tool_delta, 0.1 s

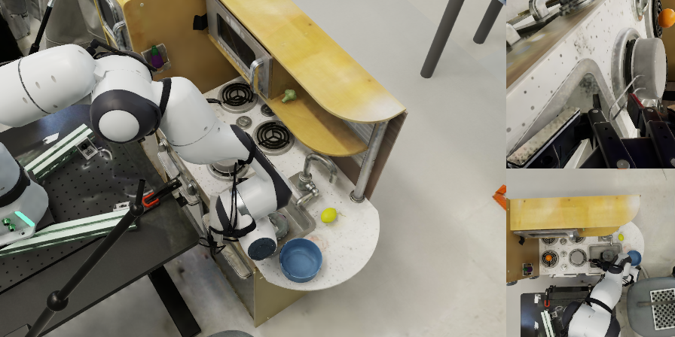R -47 1276 750, -20 55 81, 7 -82 57, 35. Camera 1363, 0 84 54, 100 0 0

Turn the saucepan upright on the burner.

R496502500498499501465
